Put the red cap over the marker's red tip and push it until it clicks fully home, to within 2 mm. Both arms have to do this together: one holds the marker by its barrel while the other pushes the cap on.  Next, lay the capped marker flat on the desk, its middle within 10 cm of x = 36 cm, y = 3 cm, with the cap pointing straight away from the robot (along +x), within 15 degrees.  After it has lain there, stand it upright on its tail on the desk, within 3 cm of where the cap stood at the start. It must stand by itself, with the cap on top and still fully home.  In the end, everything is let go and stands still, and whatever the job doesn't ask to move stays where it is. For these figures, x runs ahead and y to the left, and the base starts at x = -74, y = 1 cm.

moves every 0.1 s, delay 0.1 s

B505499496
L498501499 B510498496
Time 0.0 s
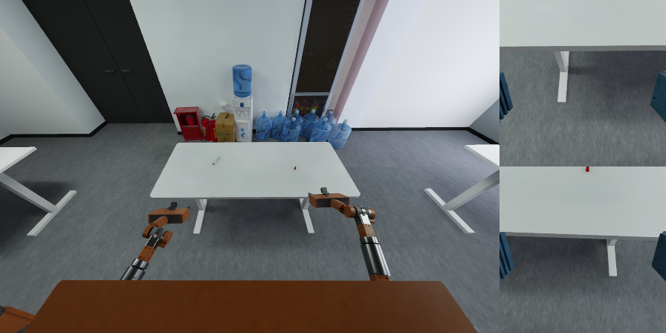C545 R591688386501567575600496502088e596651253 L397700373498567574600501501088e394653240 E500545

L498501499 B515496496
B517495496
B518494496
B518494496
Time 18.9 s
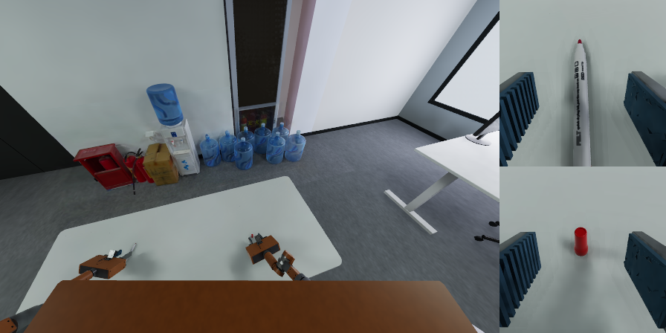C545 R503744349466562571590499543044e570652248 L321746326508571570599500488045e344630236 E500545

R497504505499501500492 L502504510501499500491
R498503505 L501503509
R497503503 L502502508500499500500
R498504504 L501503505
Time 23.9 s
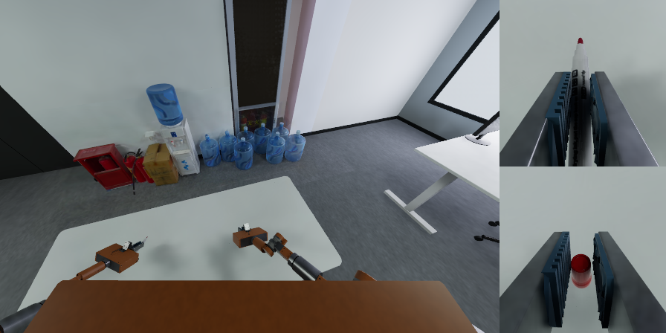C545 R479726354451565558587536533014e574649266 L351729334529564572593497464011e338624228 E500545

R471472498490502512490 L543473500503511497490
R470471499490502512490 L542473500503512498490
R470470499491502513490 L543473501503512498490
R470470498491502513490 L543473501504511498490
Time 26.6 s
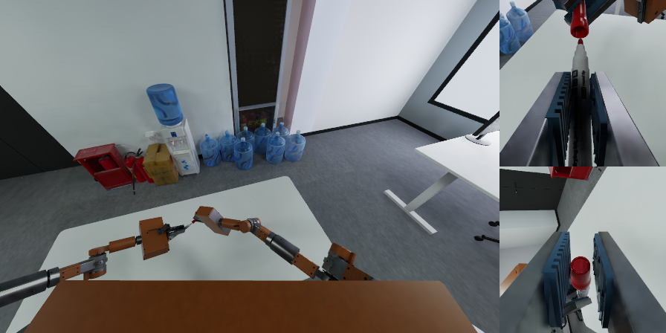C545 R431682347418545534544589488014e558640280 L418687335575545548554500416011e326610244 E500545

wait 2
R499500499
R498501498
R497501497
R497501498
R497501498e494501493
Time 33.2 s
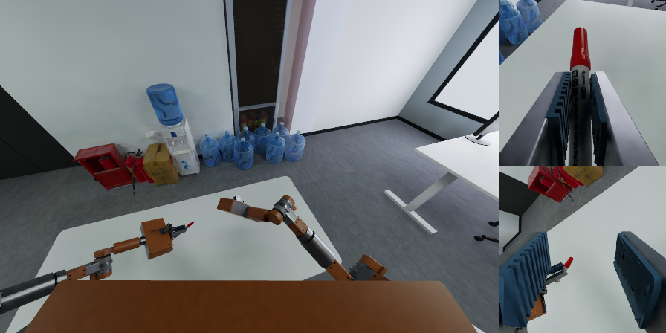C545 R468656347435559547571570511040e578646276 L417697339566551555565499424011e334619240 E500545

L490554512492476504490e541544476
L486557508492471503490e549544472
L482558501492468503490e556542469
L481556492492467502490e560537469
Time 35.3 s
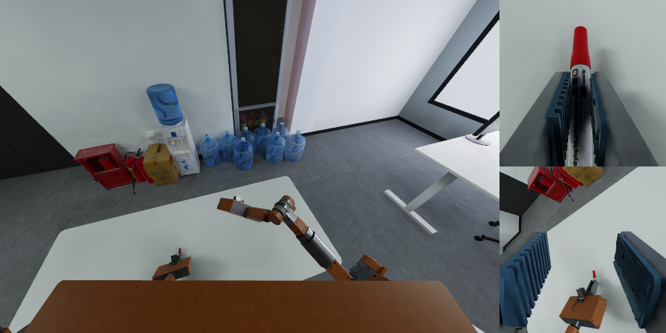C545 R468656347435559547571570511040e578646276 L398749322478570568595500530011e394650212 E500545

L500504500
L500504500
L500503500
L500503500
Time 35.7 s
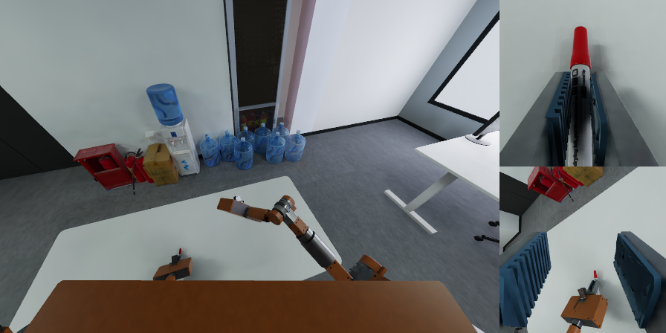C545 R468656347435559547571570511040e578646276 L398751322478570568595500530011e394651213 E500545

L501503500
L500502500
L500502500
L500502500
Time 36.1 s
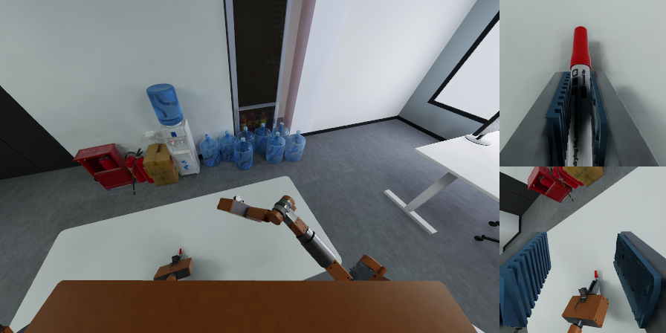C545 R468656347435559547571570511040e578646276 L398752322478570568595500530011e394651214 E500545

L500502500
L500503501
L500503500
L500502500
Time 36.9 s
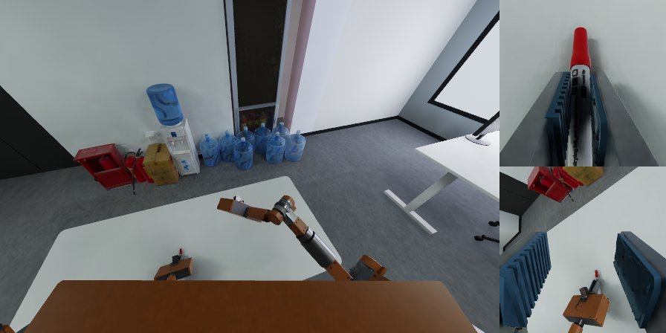C545 R468656347435559547571570511040e578646276 L398753323478570568595500530011e394651215 E500545

hold
hold
L500500500500500500530
L500500500500500500530
L500500500500500500523
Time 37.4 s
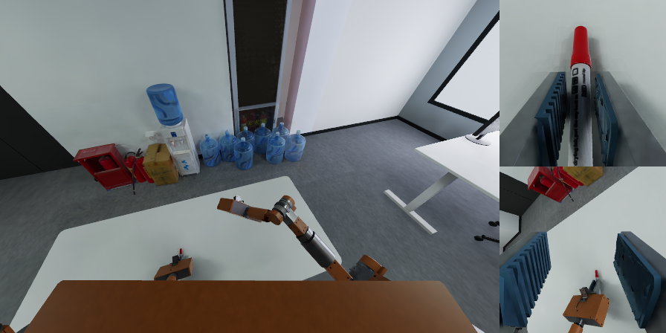C545 R468656347435559547571570511040e578646276 L398753322478570568595500530029e394651215 E500545

L500500500500500500511
hold
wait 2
L500499499492500498500
L500498498484500495500
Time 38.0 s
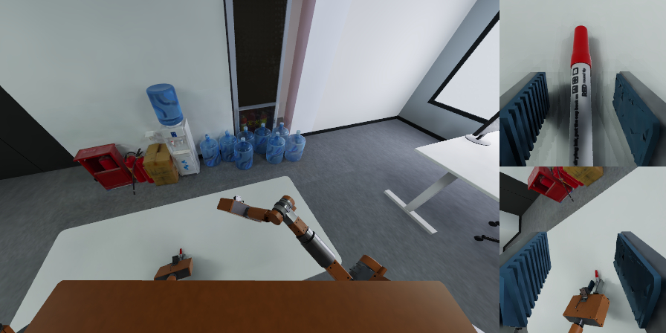C545 R468656347435559547571570511040e578646276 L398753322480576561595500531040e391651217 E500545

L503496499483500494500
L503496500483501494500
L501496500483501494500
L500495502483501495500
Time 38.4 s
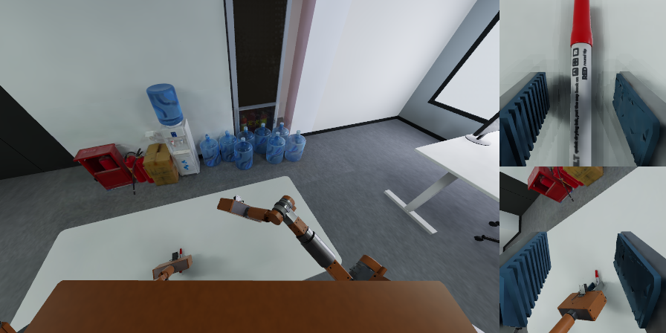C545 R468656347435559547571570511040e578646276 L399753319487590541595499531040e384650224 E500545

L500495502483501495500
L500494503483500495500
L499494503483500495500
L500494503484501494500
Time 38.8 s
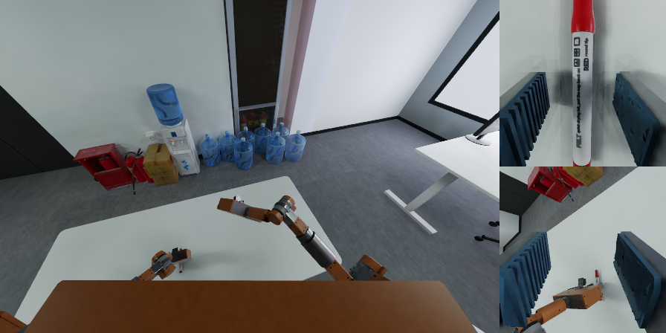C545 R468656347435559547571570511040e578646276 L399751319496599515595500531040e375648240 E500545

L499495502484500495500
L499495503483500495500
L500495503483500495500
L500494503483500495500
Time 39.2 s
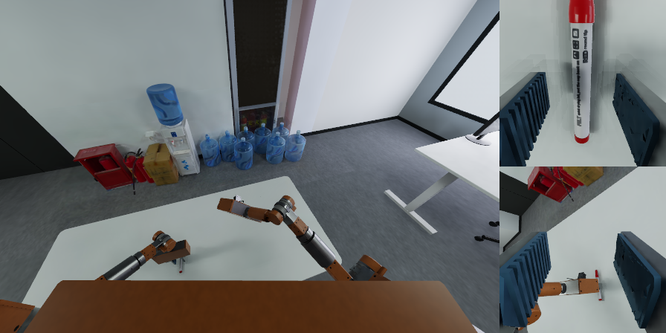C545 R468656347435559547571570511040e578646276 L398750317503599489595500531040e374645257 E500545

L501495502483500494500
L501495503483500494500
L501496504491500497500
L501497506
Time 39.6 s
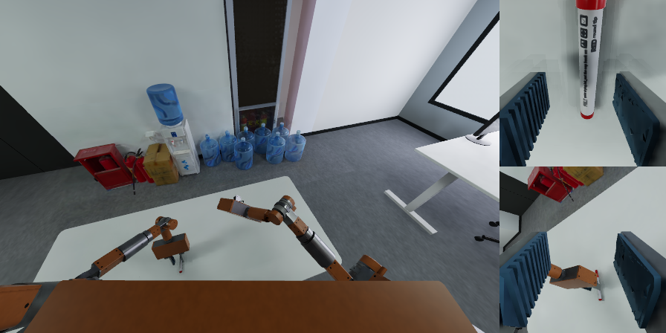C545 R468656347435559548571570511040e578646276 L399748319510594468596500530040e378642273 E500545

hold
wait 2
L500501499
L500503499
L501504499
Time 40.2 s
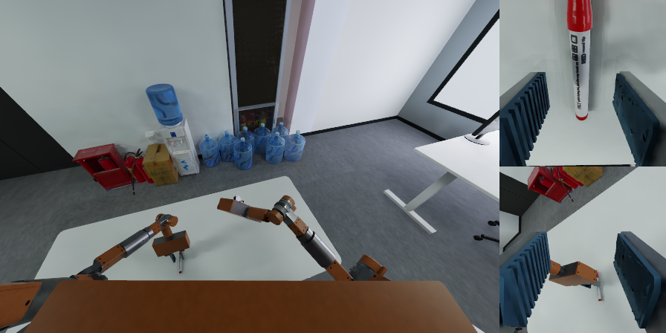C545 R468656347435559547571570511040e578646276 L398748318510594468595500530040e378641274 E500545

L501504499
L500504499
L500504499
L500503500
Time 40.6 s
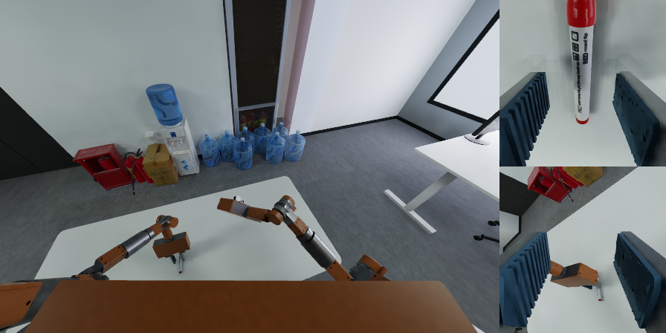C545 R468656347435559547571570511040e578646276 L399750317510594468595500530040e379642274 E500545

L500503499
L500504499
L501504499
L501504499500499500500
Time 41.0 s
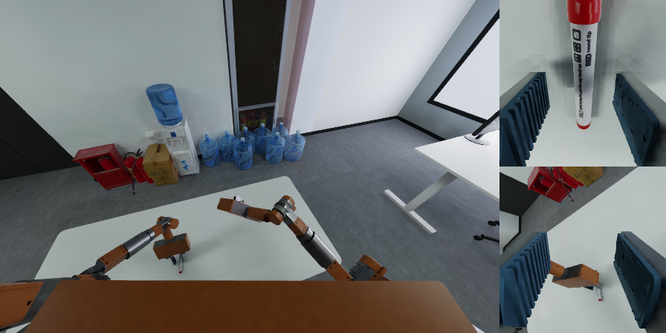C545 R468656347435559547571570511040e578646276 L399752316510594467595500530040e380642275 E500545

L500504499
L500502500
L500501500
L500502500
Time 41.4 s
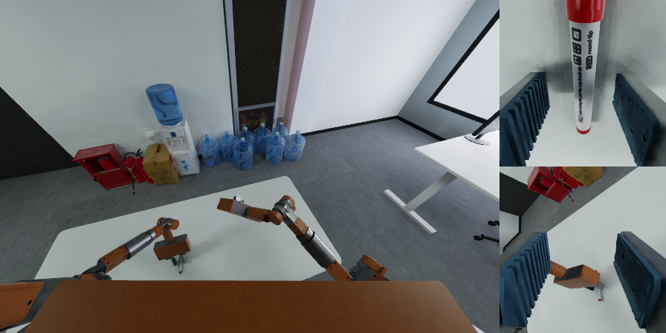C545 R468656347435559547571570511040e578646276 L399753316511594467595500531040e381642275 E500545

L500502500
L500502500
L500502500
L500502500
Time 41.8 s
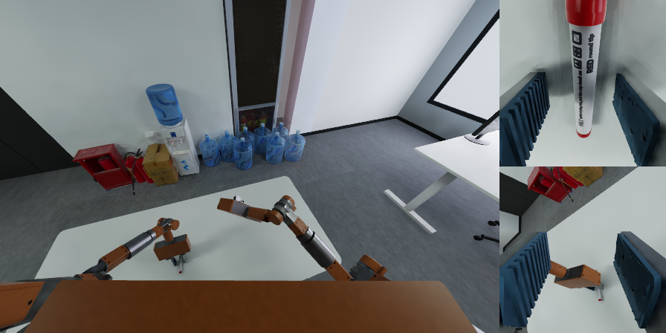C545 R468656347435559547571570511040e577646276 L399754316511594467595500531040e381642275 E500545

L500502501
L500500500
L500500500
hold
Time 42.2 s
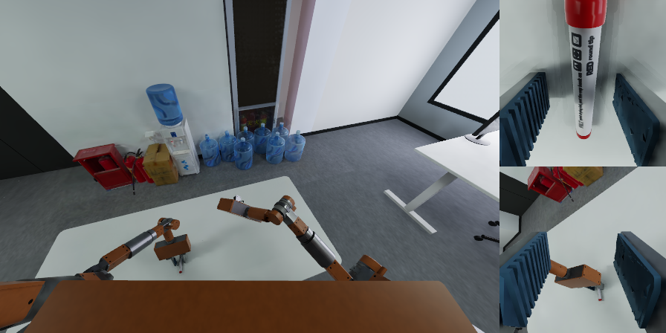C545 R468656347435559547571570511040e578646276 L399754317511594468595500531040e381642276 E500545

hold
hold
L500500500500500500460
L500500500500500500460
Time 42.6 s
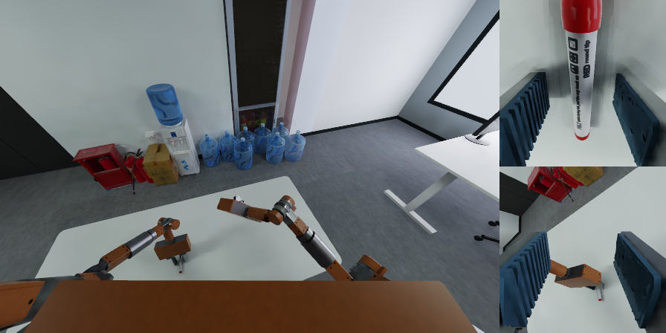C545 R468656347435559547571570511040e578646276 L399754317511594468595500531031e381642276 E500545

L500500500500500500470
L500500500500500500482
L500500500500500500490
L500500500500500500490
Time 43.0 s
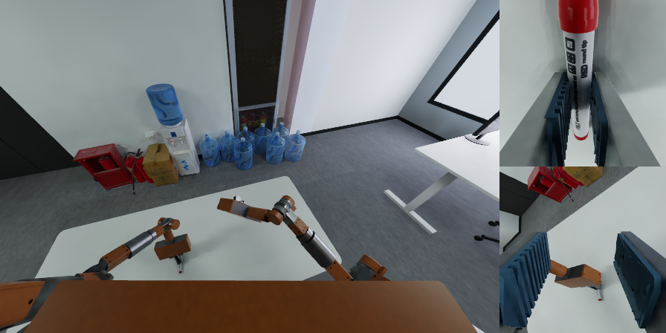C545 R468656347435559547571570511040e578646276 L399754317511594468595500531011e381642275 E500545

L500500500500500500490
L500493500
L500487500
L507482503505503499490
L513479505510505498490
L518479505514507497490
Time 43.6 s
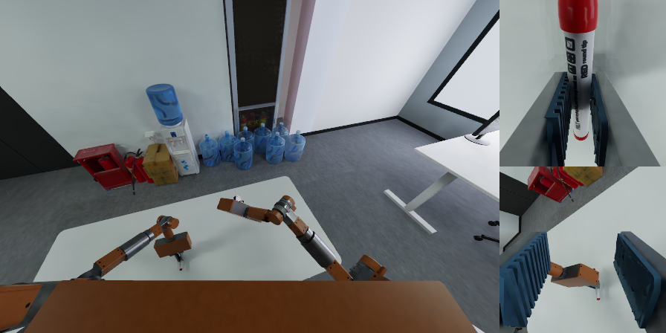C545 R468656347435559547571570511040e578646276 L403747320511596475596496527011e377643268 E500545

L520479506516508497490
L522481505517508497490
L523482505517508497490
L523482505516508497490
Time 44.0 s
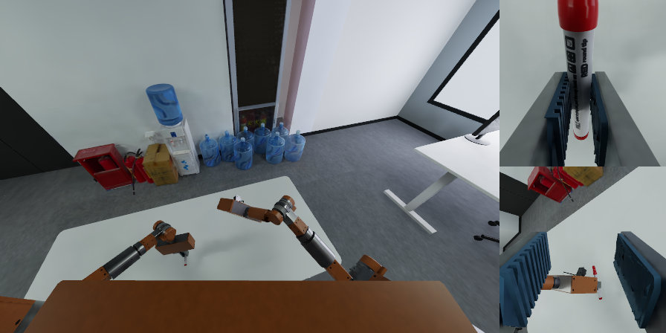C545 R468656347435559547571570511040e578646276 L412738323513599499598487513011e372645255 E500545

L523482506516508497490
L523483506517509497490
L523483506517509497490
L522482505516508497490
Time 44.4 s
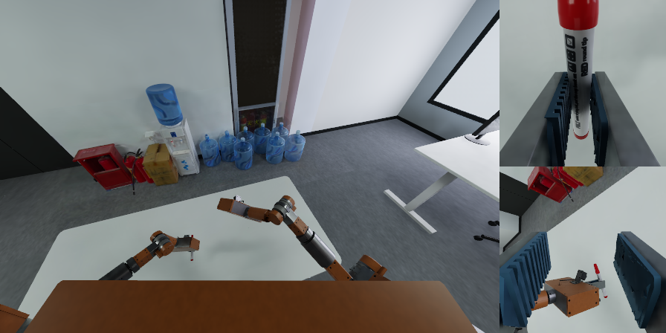C545 R468656347435559547571570511040e578646276 L421730328519596522598481497011e370646243 E500545

L523482505516508496490
L523483506516509496490
L522483505516508497490
L519485504514506498490
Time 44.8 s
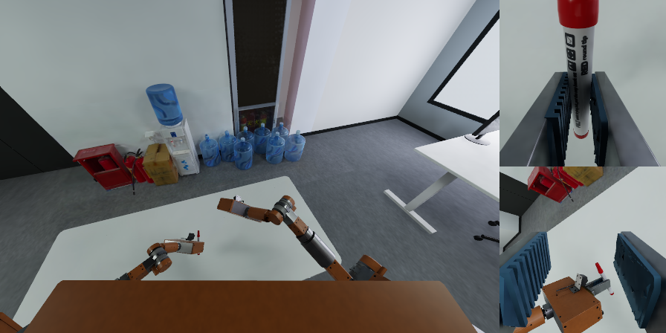C545 R468656347435559547571570511040e578646276 L431721332528585545596480478011e370647233 E500545

L516489502511505498490
L508495501505503499490
hold
hold
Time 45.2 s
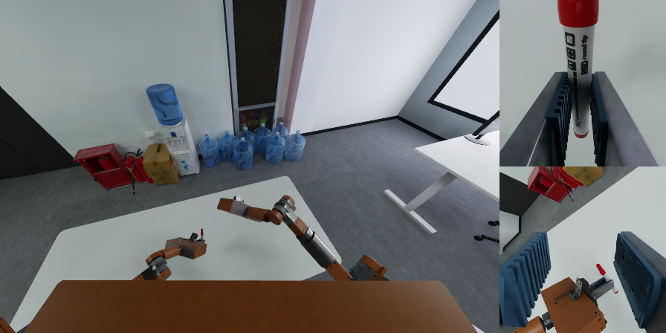C545 R468656347435559547571570511040e578646276 L434719332530581549594481473011e370647229 E500545

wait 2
L503502501501501499490e501501501
L511506503501503498490e506503503
L521513506502505497490e514506506
L532518510504506496490e521508508
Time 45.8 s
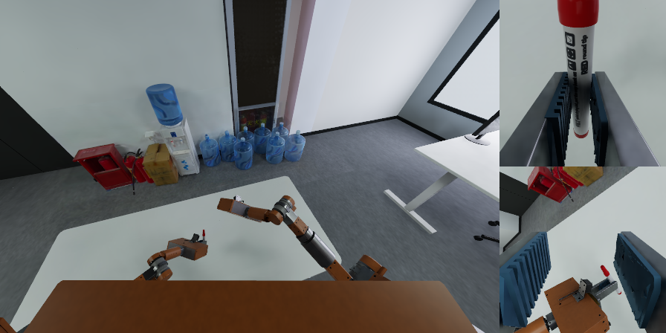C545 R468656347435559547571570511040e578646276 L441723333536579550592478467011e375648231 E500545

L540521513505508495490e527510511
L547521515507509494490e532510514
L551520517509508493490e535510516
L554518518510507493490e539508518
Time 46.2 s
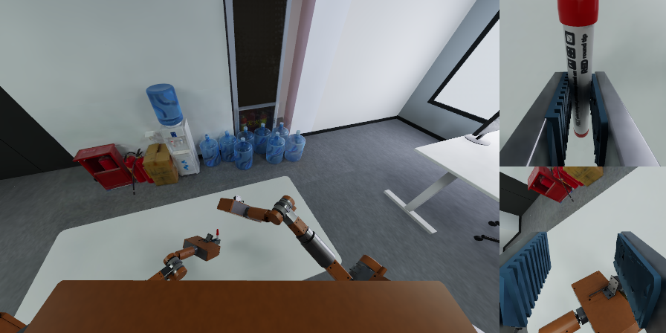C545 R468656347435559547571570511040e578646276 L458731339548571552586475455011e386652236 E500545

L555515519512506493490e542507520
L554512520513505494490e544505521
L550508520514503496490e545502522
L547503519514501498490e544500522
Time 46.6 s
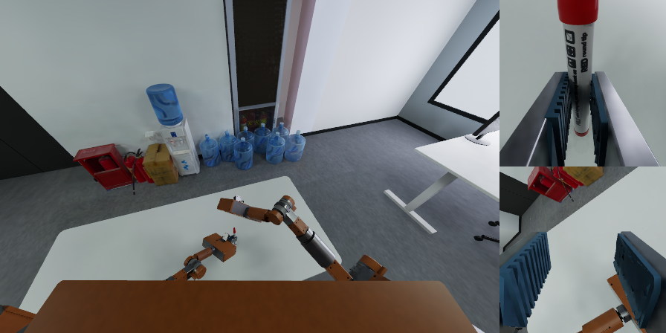C545 R468656347435559547571570511040e578646276 L481736347558555561580479443011e403654244 E500545

L542501516514500499490e541497521
L536498515513499500490e538495521
L529498511512499502490e535494518
L525495509510498502490e531493515
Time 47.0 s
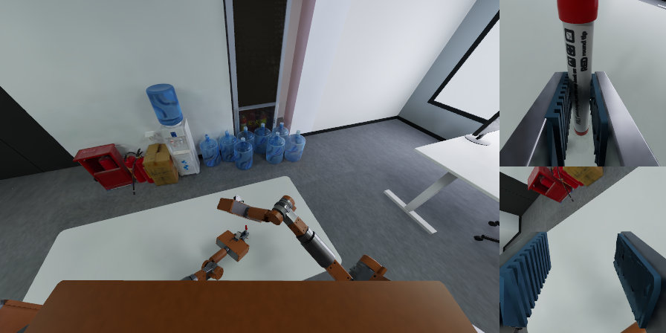C545 R468656347435559547571570511040e578646276 L495737353556542571581492441011e418653252 E500545

L519496506508498503490e525494512
L513496505506498502490e518495510
L507498503503499501490e511497506
L503499501e504499502
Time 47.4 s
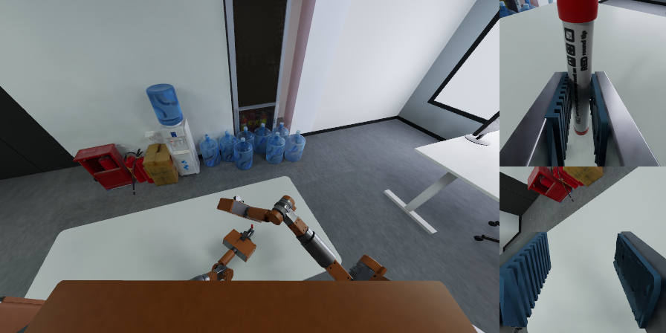C545 R468656347435559547571570511040e578646276 L501735355553537576582499443011e427651256 E500545

hold
hold
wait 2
L500501500
L500503501
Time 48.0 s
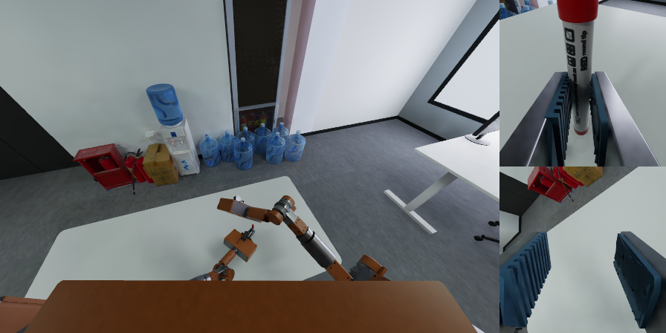C545 R468656347435559547571570511040e578646276 L501736355553537576582500443011e428650258 E500545

L500504501
L501503500
L500504500
L500504500
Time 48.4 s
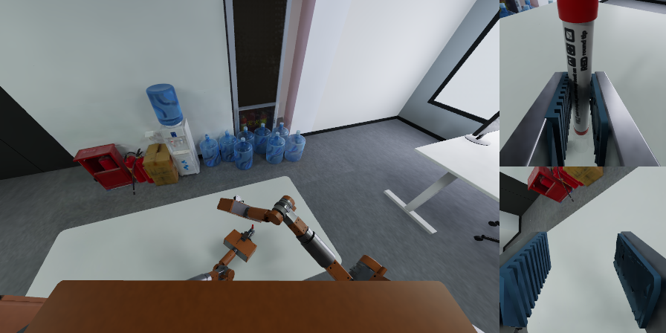C545 R468656347435559547571570511040e578646276 L501738355553537576582500443011e429649260 E500545

L501503500499500501490
L501503500
L500503500
L500505499
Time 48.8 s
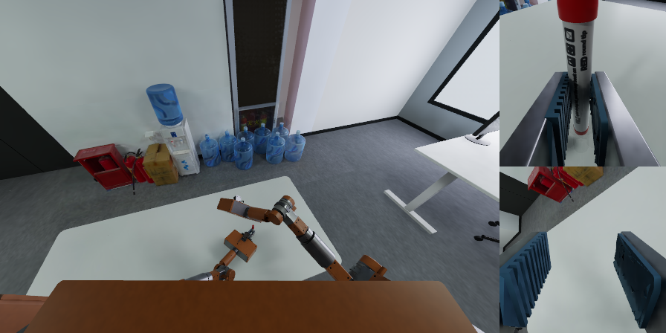C545 R468656347435559547571570511040e578646276 L501739355553538576582500443011e430648262 E500545

L501504500
L501502501
hold
L500501501
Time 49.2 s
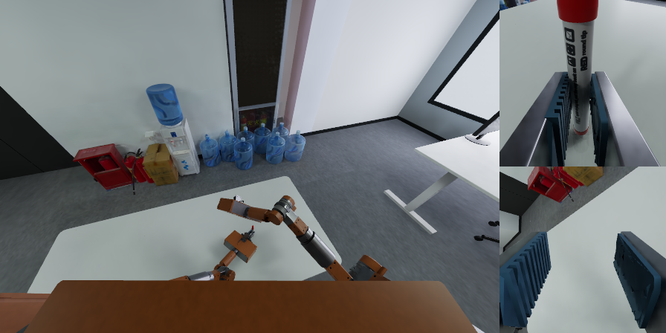C545 R468656347435559547571570511040e578646276 L501740355553538576582500443011e432647265 E500545

L500503500
L501502500
L501502500
hold
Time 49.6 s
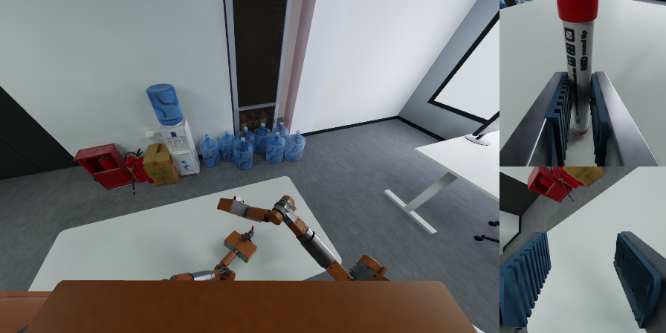C545 R468656347435559547571570511040e577646276 L501741355553538576582500443011e435645268 E500545

L501501501
L500502501
L500503500
L500503500
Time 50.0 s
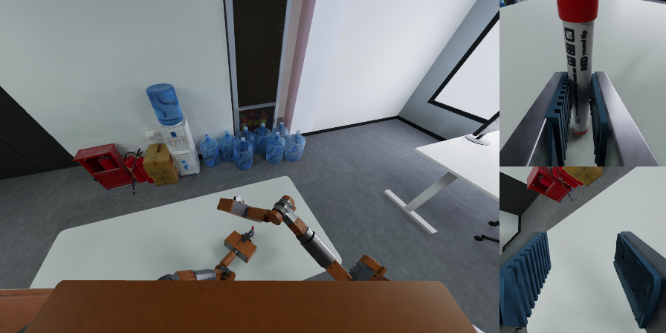C545 R468657347435559547571569511040e577646276 L501741356553538576582500443011e437644271 E500545

L500503500
L500503500
L500504500
L500500500
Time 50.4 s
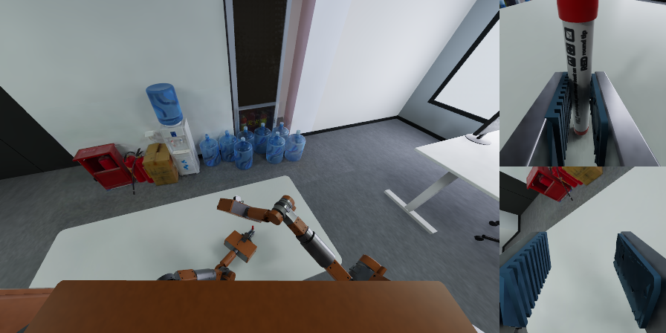C545 R468656347435560547571569511040e577646276 L501741356553537576582500443011e437644271 E500545

L500500500
hold
hold
hold
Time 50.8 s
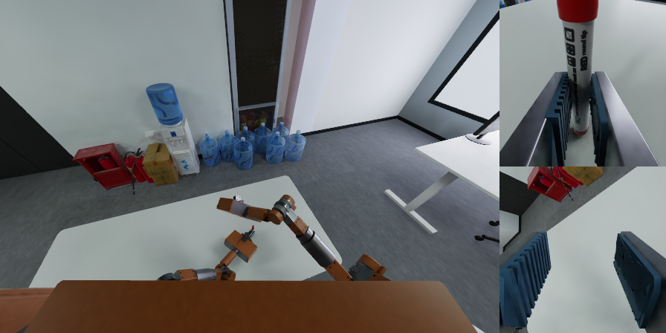C545 R467655347435559547571570511040e577646277 L501741356553538576582500443015e437643271 E500545

L500500500500500500540
L500500500500500500540
L500500500500500500532
L500500500500500500519
L500500500500500500507
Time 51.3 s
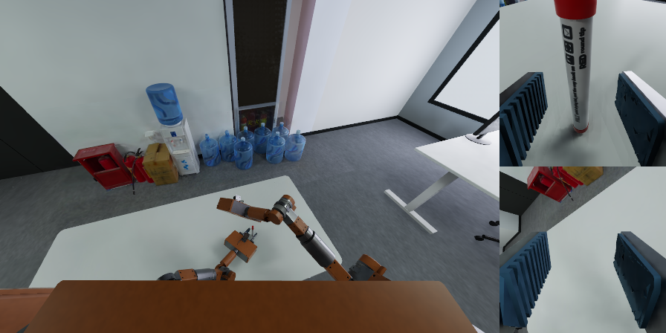C545 R467655347435559547571570511040e577646276 L501741356553538576582500443050e436644270 E500545

hold
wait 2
L497496494
L496494494
L488491490
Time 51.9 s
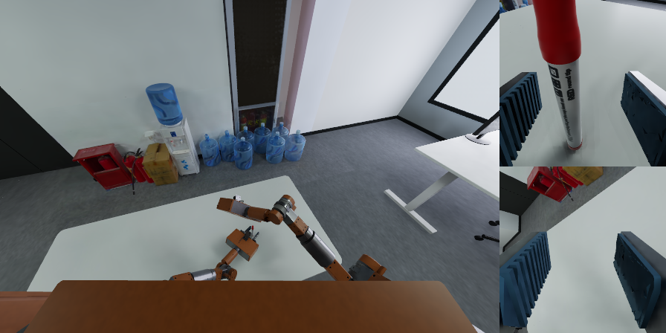C545 R468655347435559547571570511040e577646276 L502738356553537576582500442050e431648262 E500545

L484486480
L479478472
L475478466
L476475465
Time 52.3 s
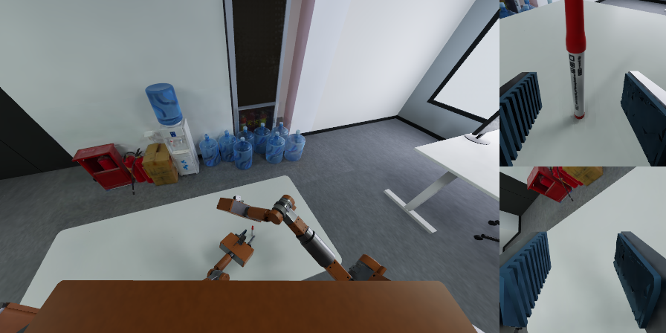C545 R467655347435559547571570511040e577646277 L493728344553537576582500443050e420653239 E500545

L485486479
L495498492
hold
hold
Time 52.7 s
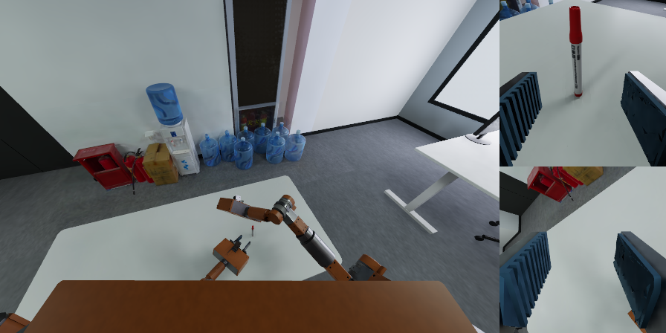C545 R467655347435559547571570511040e577646277 L491728339553538575582499443050e417654228 E500545

hold
hold
hold
hold
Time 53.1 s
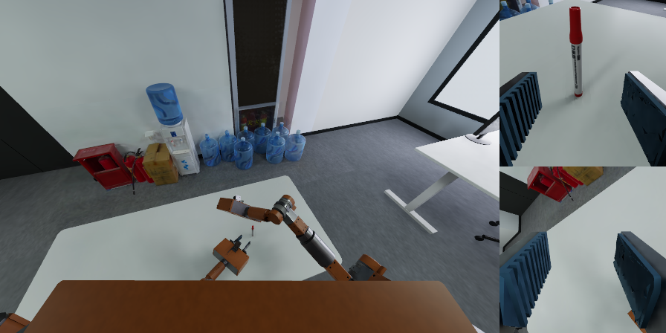C545 R467655347435559547571570511040e577646277 L491728339553538575582499443050e417654228 E500545

hold
hold
hold
hold
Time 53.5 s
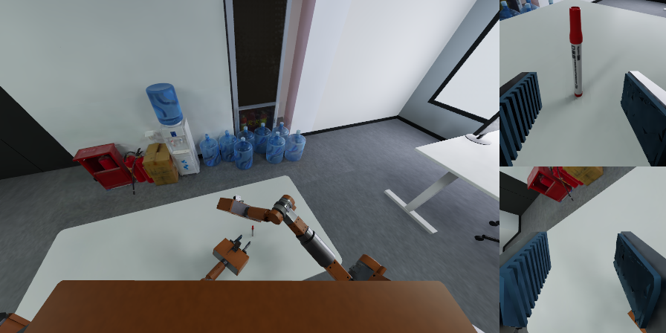C545 R467655347435559547571570511040e577646277 L491728339553538575582499443050e417654228 E500545

hold
hold
hold
